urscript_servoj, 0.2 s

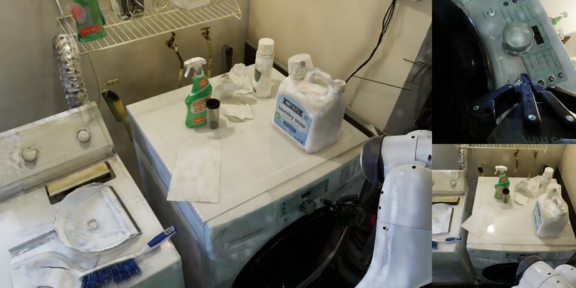R joints -30 47 -27 -125 94 67 -57, 446 -201 -9, 75 67 4, 23 -31 92, 0. Camera -90 392 925, 68 -25 -69, -35 -94 0
servoj([-0.5257, 0.8253, -0.4627, -2.1898, 1.6455, 1.1747, -0.9911])
rq_move(255)

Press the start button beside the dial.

servoj([-0.5283, 0.8534, -0.4418, -2.1529, 1.6547, 1.1681, -0.9576])
